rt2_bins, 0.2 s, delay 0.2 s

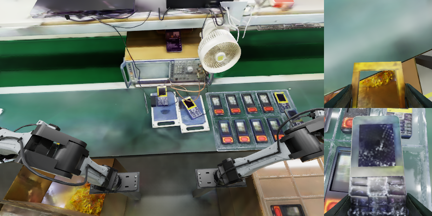R 183 -614 89, 67 7 -74, 9 -100 -1, 54. L 129 463 120, 32 -18 -93, -38 -92 4, 53. Camera -129 16 842, 51 -1 -86, -4 -100 -2

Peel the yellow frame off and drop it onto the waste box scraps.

0 127 121 124 129 129 125 222 113 134 121 130 132 138 124
